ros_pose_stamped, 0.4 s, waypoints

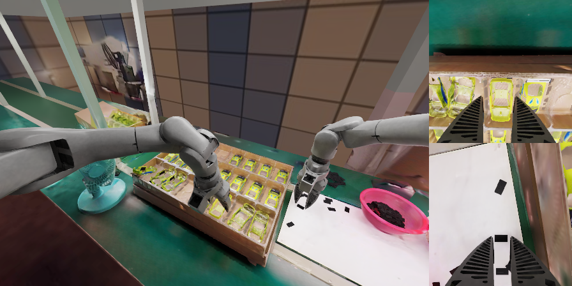R 542 -357 33, 0 0 -100, 68 73 0, 34. L 478 8 108, 26 -17 -95, 52 85 0, 64. Base. Camera 49 24 670, 84 0 -55, 0 -100 -1
right_pose: {position: {x: 0.5424, y: -0.3567, z: 0.0327}, orientation: {x: -0.367, y: -0.930, z: 0.001, w: 0.002}}
right_gripper: {position: 0.0337}
left_pose: {position: {x: 0.4782, y: 0.0080, z: 0.1084}, orientation: {x: 0.267, y: 0.951, z: -0.044, w: 0.151}}
left_gripper: {position: 0.0637}
base: {forward: 0.0000, left: 0.0000, turn_left: 0.000}

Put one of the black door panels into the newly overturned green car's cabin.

right_gripper: {position: 0.0332}
left_pose: {position: {x: 0.4541, y: -0.0268, z: 0.1214}, orientation: {x: 0.320, y: 0.933, z: -0.056, w: 0.156}}
left_gripper: {position: 0.0636}
base: {forward: -0.0001, left: 0.0000, turn_left: 0.000}
